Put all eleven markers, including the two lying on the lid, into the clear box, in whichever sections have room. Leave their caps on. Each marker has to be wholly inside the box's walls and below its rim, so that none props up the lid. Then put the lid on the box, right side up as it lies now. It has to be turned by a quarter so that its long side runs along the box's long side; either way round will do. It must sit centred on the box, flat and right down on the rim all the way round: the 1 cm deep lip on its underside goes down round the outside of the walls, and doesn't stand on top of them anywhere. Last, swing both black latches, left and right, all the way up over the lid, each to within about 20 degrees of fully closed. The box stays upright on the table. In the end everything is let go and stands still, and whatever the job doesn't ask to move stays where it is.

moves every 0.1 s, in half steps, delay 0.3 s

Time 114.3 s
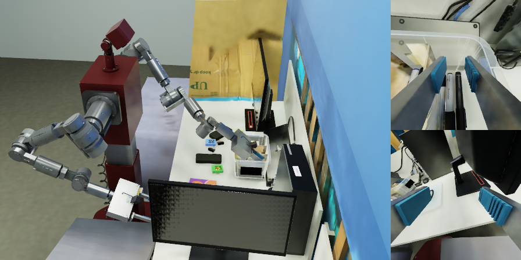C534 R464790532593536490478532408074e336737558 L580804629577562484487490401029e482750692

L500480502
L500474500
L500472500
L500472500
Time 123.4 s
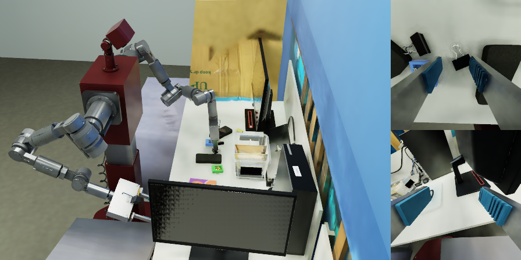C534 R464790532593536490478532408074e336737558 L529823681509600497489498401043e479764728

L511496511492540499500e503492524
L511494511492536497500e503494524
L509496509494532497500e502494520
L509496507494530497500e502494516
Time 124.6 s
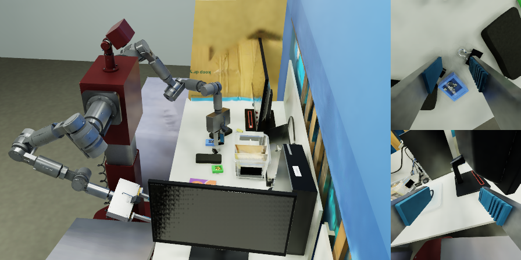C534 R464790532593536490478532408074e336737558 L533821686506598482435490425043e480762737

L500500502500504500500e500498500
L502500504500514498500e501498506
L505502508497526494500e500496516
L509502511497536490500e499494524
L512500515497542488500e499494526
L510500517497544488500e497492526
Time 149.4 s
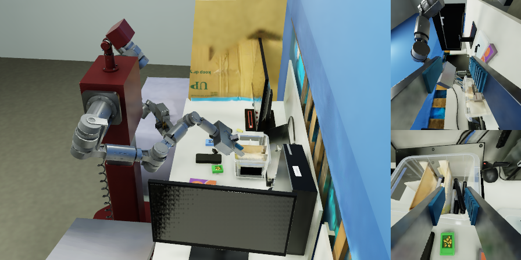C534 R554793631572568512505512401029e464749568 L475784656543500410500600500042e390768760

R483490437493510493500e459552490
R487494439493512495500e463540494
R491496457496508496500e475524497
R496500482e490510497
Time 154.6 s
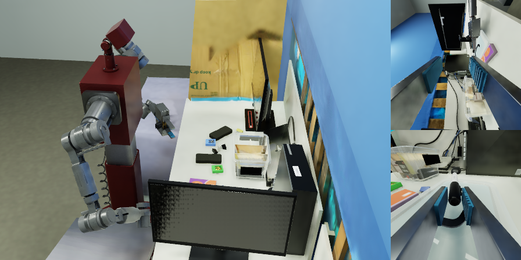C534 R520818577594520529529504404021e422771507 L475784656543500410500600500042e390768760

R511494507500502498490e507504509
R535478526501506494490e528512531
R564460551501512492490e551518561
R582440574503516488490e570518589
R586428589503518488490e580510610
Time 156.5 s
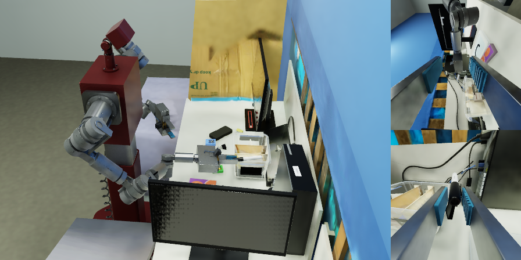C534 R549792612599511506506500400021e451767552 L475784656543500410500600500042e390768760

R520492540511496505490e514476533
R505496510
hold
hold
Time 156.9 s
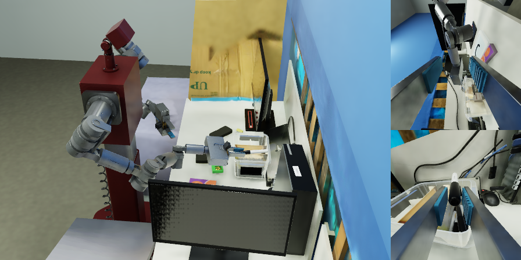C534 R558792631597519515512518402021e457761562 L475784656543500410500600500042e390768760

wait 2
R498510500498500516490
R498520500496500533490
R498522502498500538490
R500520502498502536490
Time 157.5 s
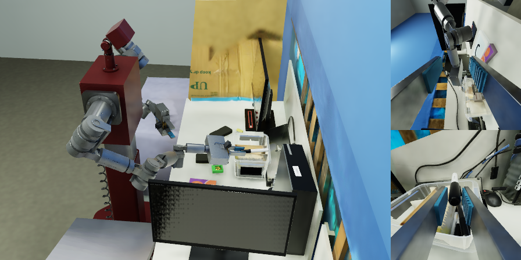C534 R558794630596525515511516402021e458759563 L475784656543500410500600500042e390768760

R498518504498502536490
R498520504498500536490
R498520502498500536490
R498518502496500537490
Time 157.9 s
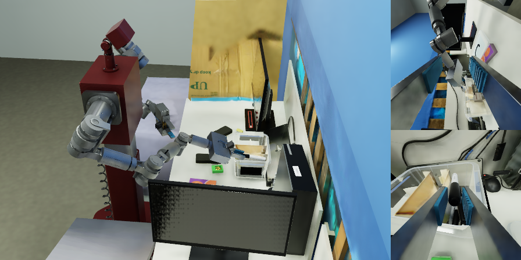C534 R557800630583554513506516401021e462754565 L475784656543500410500600500042e390768760

R498508504498500522490
R498500504501500506514
R498500502500500500508
hold
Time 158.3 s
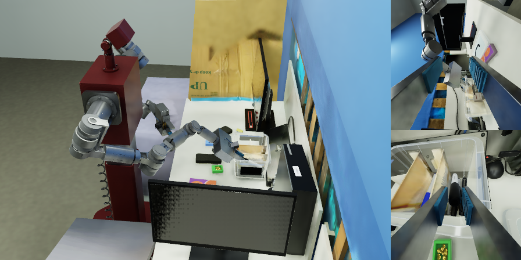C534 R558801631572569512503515401021e464748569 L475784656543500410500600500042e390768760

hold
hold
hold
hold
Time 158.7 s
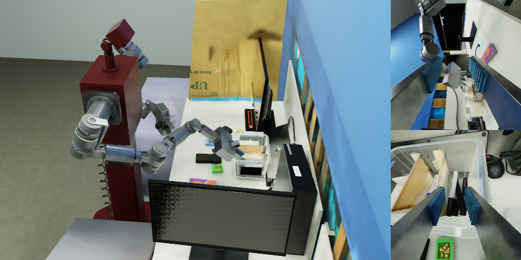C534 R558802631572569512503515401029e465747569 L475784656543500410500600500042e390768760

R500488500
R500476500
R500472500
R500472498
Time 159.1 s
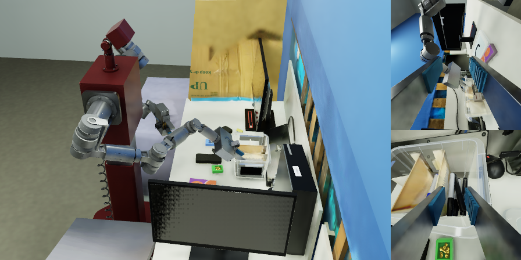C534 R557802631571569512502515401029e465747569 L475784656543500410500600500042e390768760

R502472498
R502478500
R500490500
hold
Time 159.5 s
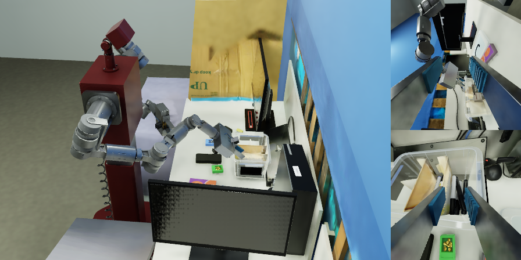C534 R557796631571569512503515401029e466745569 L475784656543500410500600500042e390768760

hold
hold
R510500467497506506500e504496496
R523504397490518521500e512486485
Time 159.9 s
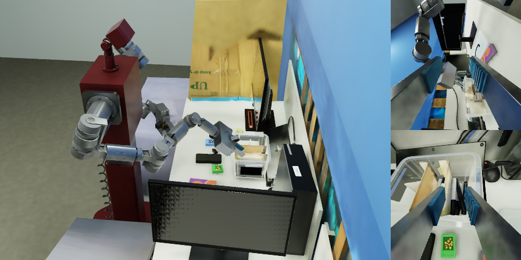C534 R557794631571569512503515401029e467744568 L475784656543500410500600500042e390768760

R516510355490524533500e518480478
R502510387495518531500e514486480
R497506454500508514500e505492493
R499500492
hold
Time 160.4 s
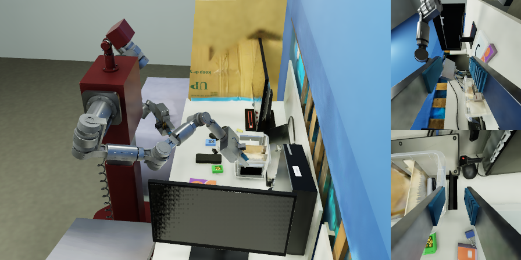C534 R560796607557582499487508401029e469742565 L475784656543500410500600500042e390768760

hold
hold
R505510489498500502500e498504498
R511536457497496506500e497514488
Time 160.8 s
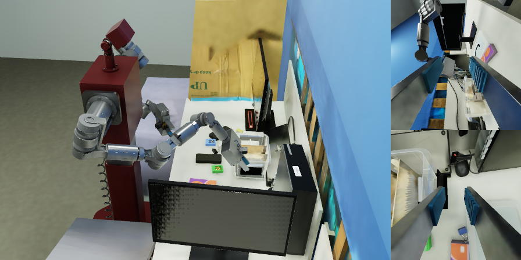C534 R559796607557582499487508401029e470742563 L475784656543500410500600500042e390768760

R515568418495494511500e493530473
R510594388496494515500e488538467
R499604381494494517500e486540467
R489598395494494515500e487532473
R487564433497496510500e490522481
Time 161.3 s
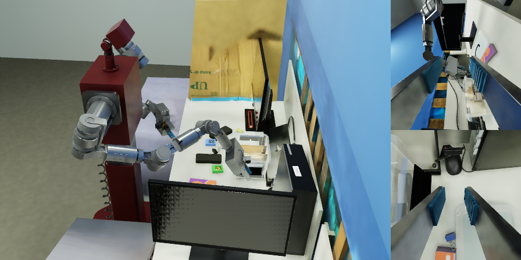C534 R562811589549587498492503400029e468747559 L475784656543500410500600500042e390768760

R493526475e497508492
R500504496
hold
hold
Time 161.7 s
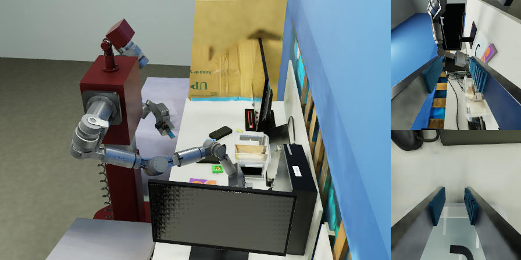C534 R560823576543590497494500400029e466751556 L475784656543500410500600500042e390768760

hold
R500512498500500500540
R500524498500500500540
R500520500500500500523
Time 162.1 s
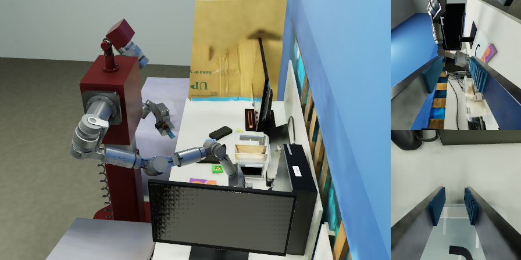C534 R560823577543590497494500400029e466751556 L475784656543500410500600500042e390768760

R498516502500500500505
R496518502
R486510502
R476502501
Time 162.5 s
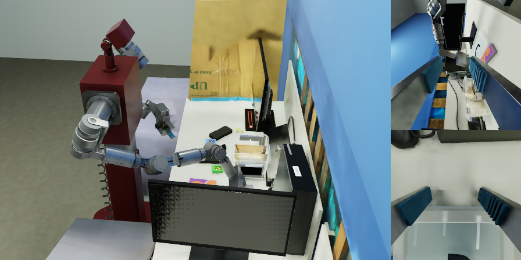C534 R560826576544590497493500400073e466752556 L475784656543500410500600500042e390768760

R470502499
R470504497e488520463
R472502499e490516465
R472502499
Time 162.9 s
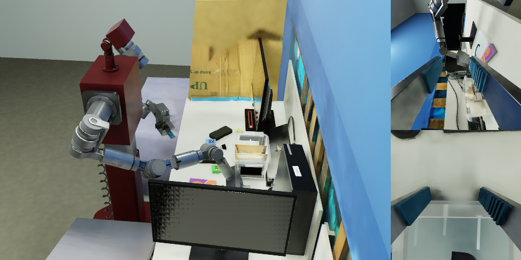C534 R556827578544590498494500400073e464756553 L475784656543500410500600500042e390768760

R478502498
R478502498
R474500501
R472502501
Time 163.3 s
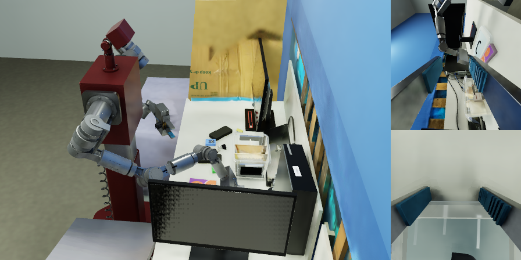C534 R551827578544590498494500400073e461760548 L475784656543500410500600500042e390768760

R472502499
R472502499
R472502499
R478500500e492506483
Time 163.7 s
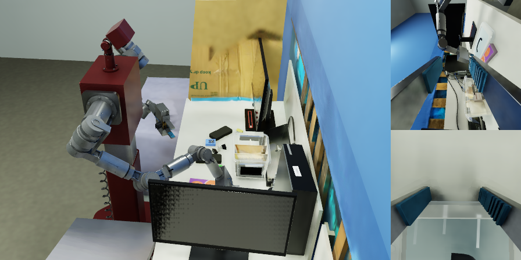C534 R544827578544590498494500400073e457763545 L475784656543500410500600500042e390768760

R478500500e494506483
R474502501
R472502499
R472502499
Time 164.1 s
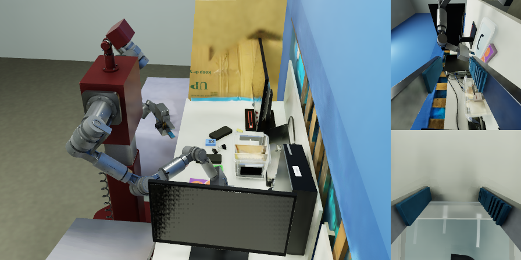C534 R540827578544590498494500400073e455766542 L475784656543500410500600500042e390768760

R472502501
R470500501
R478500500
R480502500
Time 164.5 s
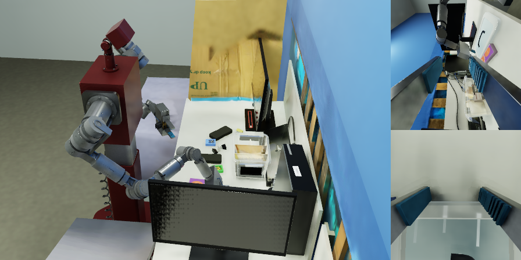C534 R534827579544590498494500400073e452768540 L475784656543500410500600500042e390768760

R476500501
R474502499
R478502500
R480500500
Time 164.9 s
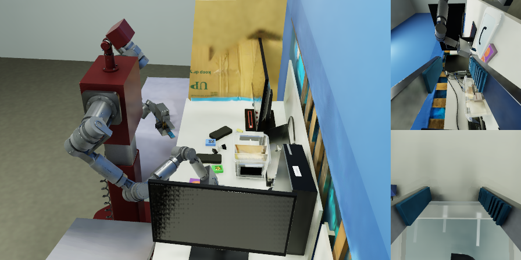C534 R529827579544590498494500400073e449770538 L475784656543500410500600500042e390768760

R480500500
R482502500
R486502500
R486500502
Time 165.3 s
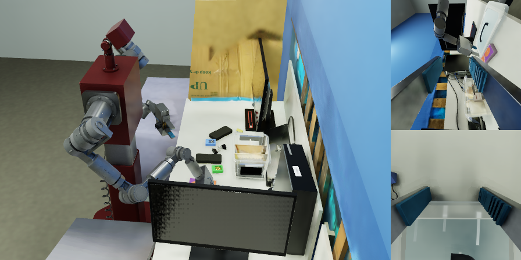C534 R525827579544590498494500400073e446772537 L475784656543500410500600500042e390768760

R490500501
R498488500500500500466
R504476500500500500466
R506472499500500500487
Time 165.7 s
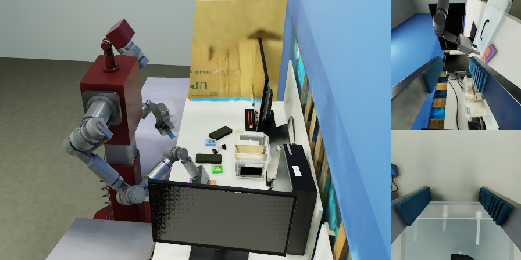C534 R522827579544590498494500400073e445773537 L475784656543500410500600500042e390768760

R504476500
R502488500
hold
hold
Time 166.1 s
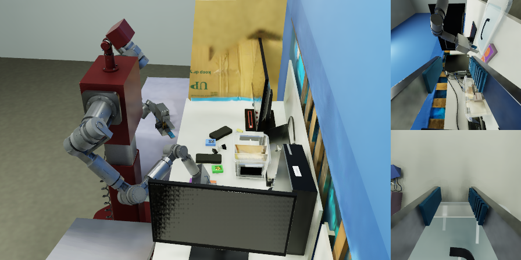C534 R522823578544590497494500400041e446772537 L475784656543500410500600500042e390768760

hold
R500500498e500500500
R503502490498504498500e498502496
R504504477497510494500e493502491
R506504465495514490500e488504485
R505506455495516489500e486506481
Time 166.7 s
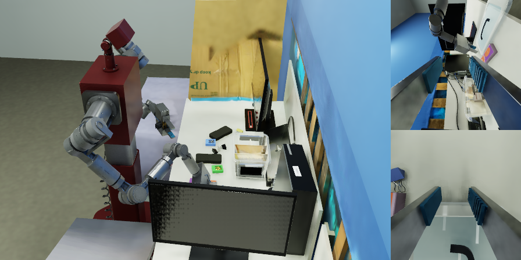C534 R522823578544590497493500400041e446772536 L475784656543500410500600500042e390768760

R507506449495518487500e482506478
R506506441494522485500e479508474
R503504437494522481500e477508470
R501500436493522477500e472508467
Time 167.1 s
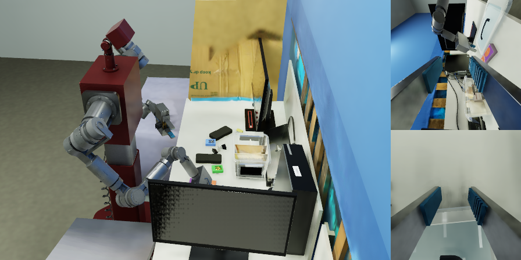C534 R524823569551585488480497402041e443773533 L475784656543500410500600500042e390768760

R499498434493522475500e470506465
R495496436495520474500e466506463
R492492441499518472500e464504462
R486490447501516468500e461502460
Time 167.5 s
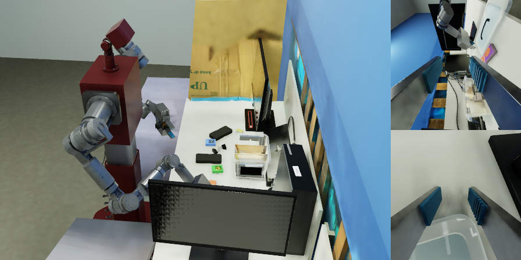C534 R525823556561575474463498407041e438774526 L475784656543500410500600500042e390768760

R481486454503514468500e459500460
R476486464505508469500e457498460
R471486475507504469500e457494458
R464486484509502469500e455492459
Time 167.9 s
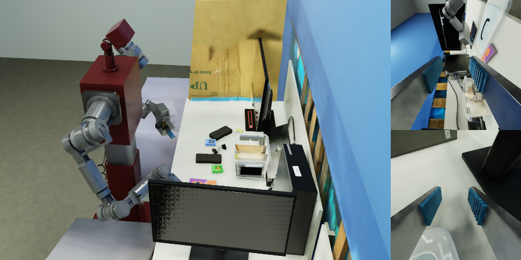C534 R522821545573560467452510413041e430775518 L475784656543500410500600500042e390768760

R459486494513498470500e453490459
R452488505517492474500e453486457
R445490512520488478500e453482457
R440492519522486480500e455480461
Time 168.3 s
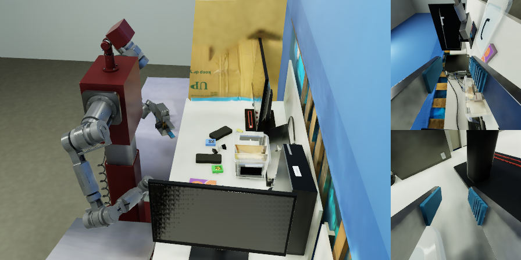C534 R515817542585543469455528415041e420773509 L475784656543500410500600500042e390768760

R435492527524486483500e458480464
R427494532525484487500e458478466
R423496534527482491500e460474466
R420496537530482495500e462472468
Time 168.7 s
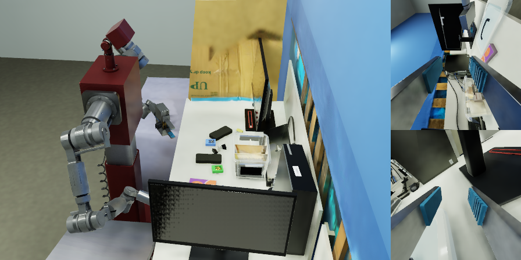C534 R503815546593533484469549418041e411769501 L475784656543500410500600500042e390768760

R418496537528482499500e465472472
R418498537528482501500e469472473
R419496535528484503500e471472475
R421494533527484505500e473472477
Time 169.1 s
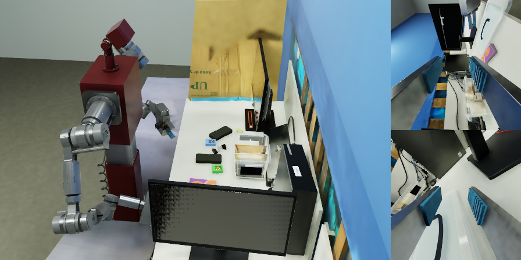C534 R486814554595530504482567428041e403764495 L475784656543500410500600500042e390768760

R425494530525486507500e478474478
R431494528521488508500e480476482
R438492523519488508500e482478484
R448494518517490508500e486480485
